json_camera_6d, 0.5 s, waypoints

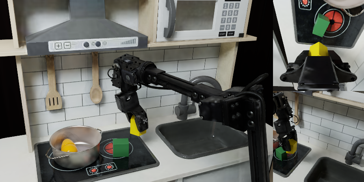R 4 79 691, 20 86 47, -48 -34 81, 40. Camera 420, 3 -92 -38
{"arm": {"position": [0.004, 0.079, 0.691], "rotation": [-0.856, 0.385, -0.345, -0.478, -0.336, 0.811], "gripper": 0.040}}

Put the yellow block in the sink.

{"arm": {"position": [0.133, 0.082, 0.762], "rotation": [-0.920, 0.331, -0.210, -0.327, -0.357, 0.875], "gripper": 0.000}}
